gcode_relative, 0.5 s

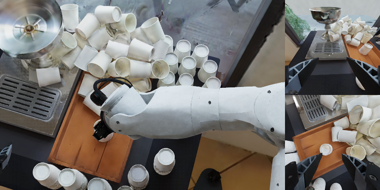R 401 93 123, 24 23 -94, 71 -70 0, 55. L 352 398 152, 74 -32 -59, -39 -92 2, 80. Camera 114 24 1061, 36 -2 -93, -6 -100 0

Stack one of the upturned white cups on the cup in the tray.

T1 G91 G1 X15.1 Y-44.0 Z30.9 A0.0 B-0.1 C-0.2 S55.9
